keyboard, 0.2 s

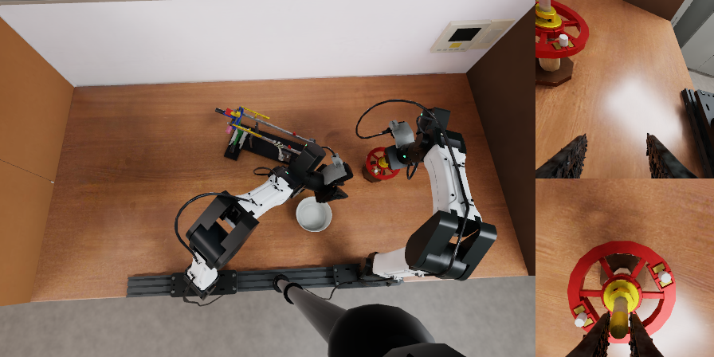R 382 797 330, -6 96 28, 97 -2 25, 12. L 231 814 231, 87 48 -11, 7 -35 -93, 40. Camera 949, 0 95 31, 100 0 0

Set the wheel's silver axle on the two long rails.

R> a1 r10 s2 i1 x12 L> x1
